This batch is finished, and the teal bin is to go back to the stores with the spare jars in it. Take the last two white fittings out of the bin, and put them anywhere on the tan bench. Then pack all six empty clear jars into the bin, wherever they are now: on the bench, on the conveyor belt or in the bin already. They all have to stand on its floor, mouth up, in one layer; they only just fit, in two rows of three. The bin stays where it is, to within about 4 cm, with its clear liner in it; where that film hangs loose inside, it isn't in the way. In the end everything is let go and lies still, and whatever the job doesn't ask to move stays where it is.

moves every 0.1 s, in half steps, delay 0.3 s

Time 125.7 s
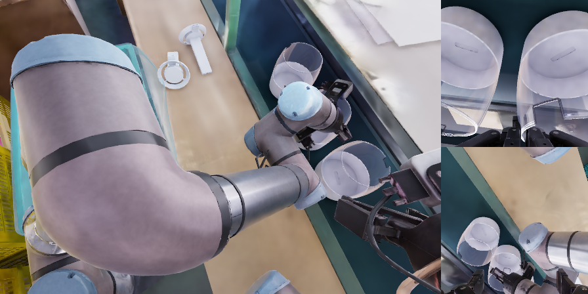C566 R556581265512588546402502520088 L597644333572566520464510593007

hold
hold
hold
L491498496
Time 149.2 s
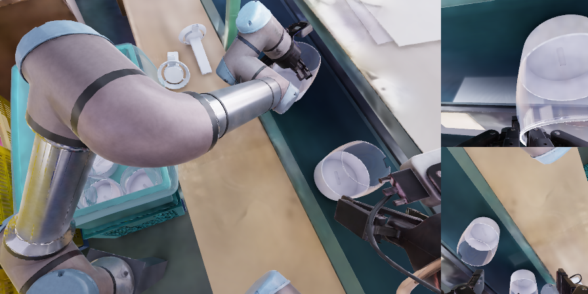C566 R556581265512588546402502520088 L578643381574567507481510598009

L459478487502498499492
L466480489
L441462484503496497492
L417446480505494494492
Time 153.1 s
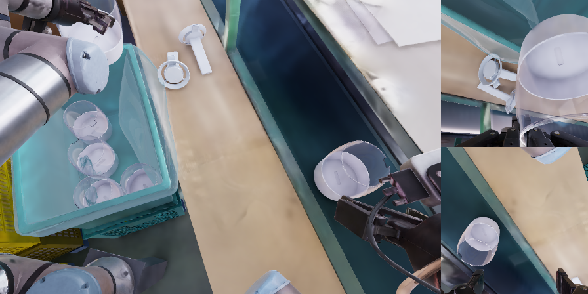C566 R556581265512588546402502520088 L434600379530572562421482559008

hold
hold
hold
hold
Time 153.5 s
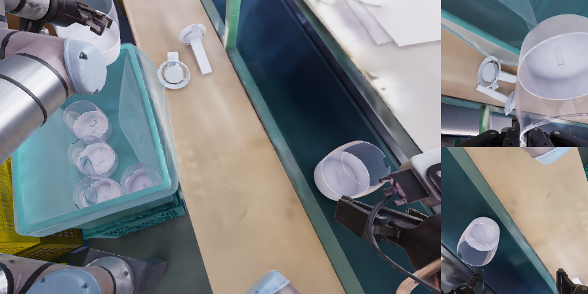C566 R556581265512588546402502520088 L433600379529573562421481559008

hold
L495528506499502496492
L478598509495508491492
L449690503491516482492
L419772480490524472492
L427734478490520474492
L417750445495522468492
L419728422499520467492
L430692418501516468492
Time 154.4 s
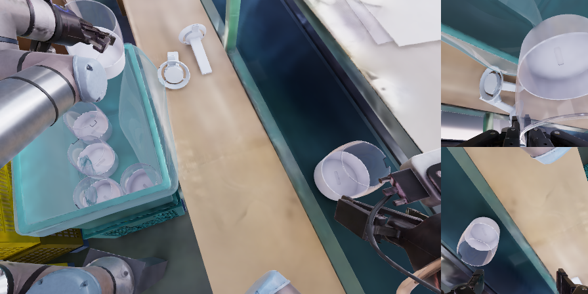C566 R556581265512588546402502520088 L428619379537573558424488564008

L449636434502512477492
L470582453502506485492
L484542473502504491492
L492520486
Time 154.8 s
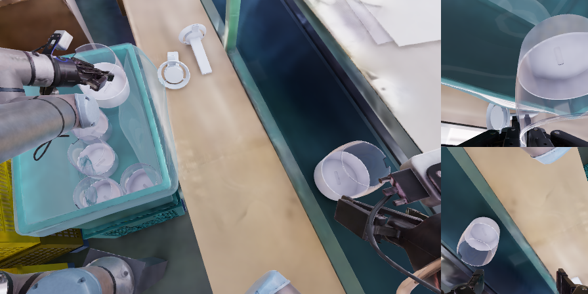C566 R556581265512588546402502520088 L419646372551568553429499570009

L496510493
L497504497
hold
hold
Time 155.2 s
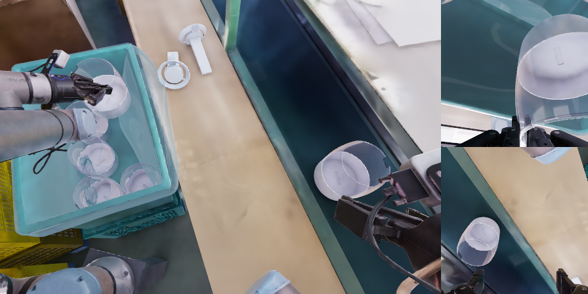C566 R556581265512588546402502520088 L416654368556565552431502572008

hold
hold
hold
L500510508
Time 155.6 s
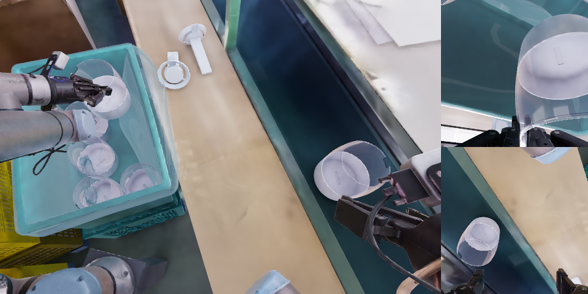C566 R556581265512588546402502520088 L416654368556564552431502572008

L497542526499500502492
L496590549497502503492
L494646573496504501492
L494702585496506501492
L496750587496506501492
L498706565496506501492
L502722549496506501492
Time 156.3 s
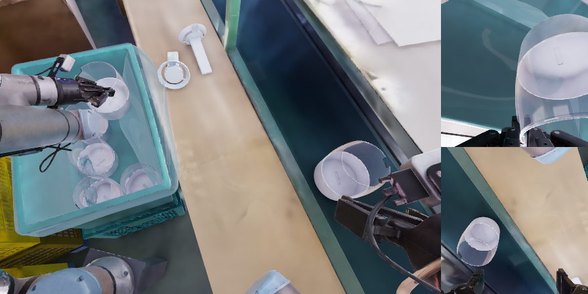C566 R556581265512588546402502520088 L415664373556566551431502572008

L504722534496506501492
L506716521496506501492
L505682511
L506628505
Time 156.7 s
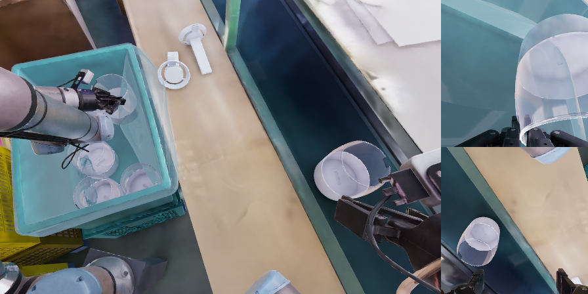C566 R556581265512588546402502520088 L414690381557567548433503574008

L504578501
L504540501
L504518501
L502506501
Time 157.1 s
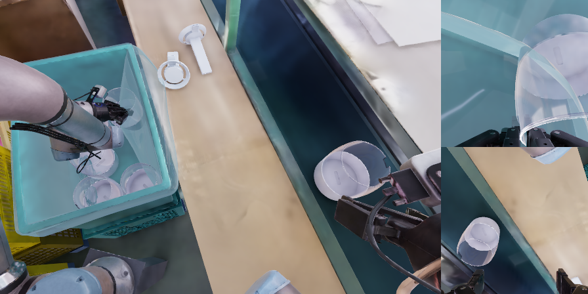C566 R556581265512588546402502520088 L414712383557568546434504575008

hold
L500494500
L500492500
L500492500
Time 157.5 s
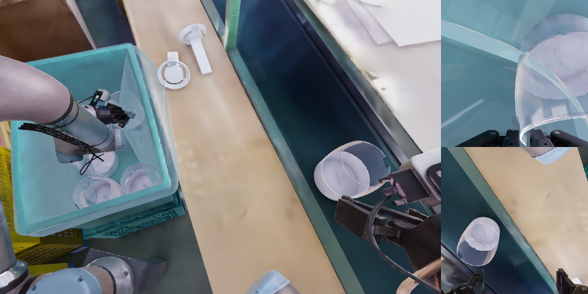C566 R556581265512588546402502520088 L415717383557568546434504575009

L500492500
L500494500
hold
hold
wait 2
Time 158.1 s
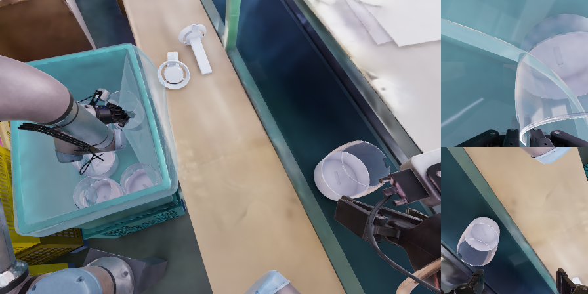C566 R556581265512588546402502520088 L415716383557568546434504575009

L500504500
L500506500
L500508500
L500510500
L500510500
L500510500
L500508500
L500508500
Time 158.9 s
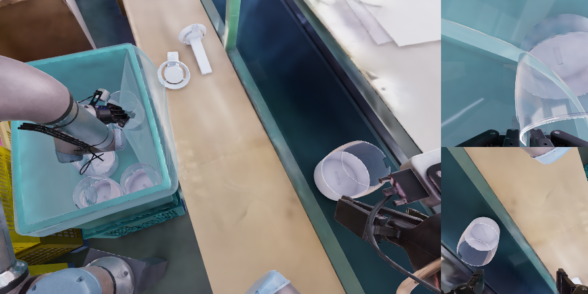C566 R556581265512588546402502520088 L415716383557568546434504575009

L500508500
L500506500
L500506500
L500506500
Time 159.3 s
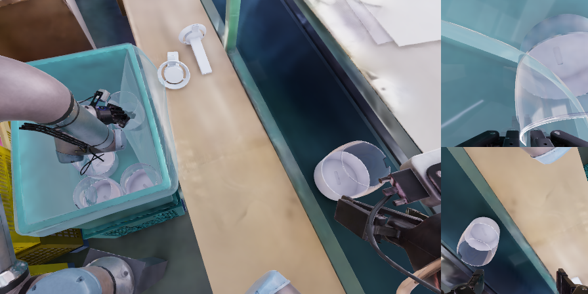C566 R556581265512588546402502520088 L415717383557568546434504575009

L501504502
hold
hold
hold
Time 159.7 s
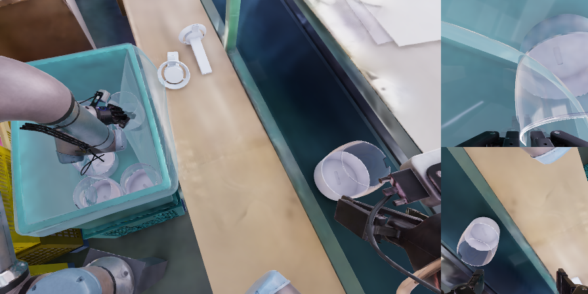C566 R556581265512588546402502520088 L415718383557568546434504575009

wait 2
L499500498500500500523
L499498498500500500523
L499498498500500500523
L499498498500500500523
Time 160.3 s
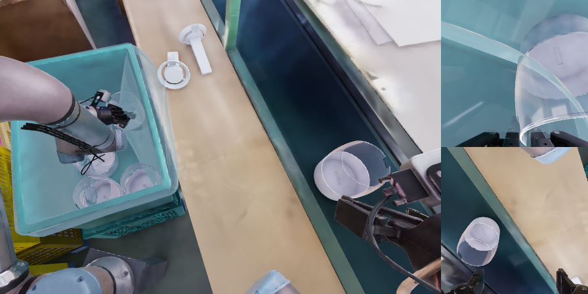C566 R556581265512588546402502520088 L415718383557568546434504575009

L499474498500500500514
L500448500
L502406499
L504372499
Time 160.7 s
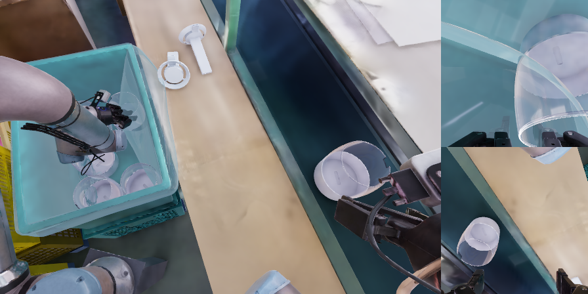C566 R556581265512588546402502520088 L415718383557568546434504575031

L506342498
L508324500
L510314497
L508356498
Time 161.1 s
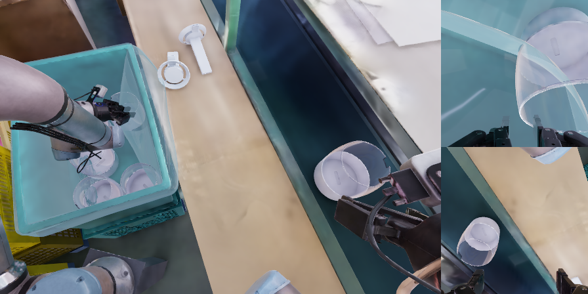C566 R556581265512588546402502520088 L415711383557568546434504575032

L508352498
L513350494
L521334492501500504500
L542330479503498510500
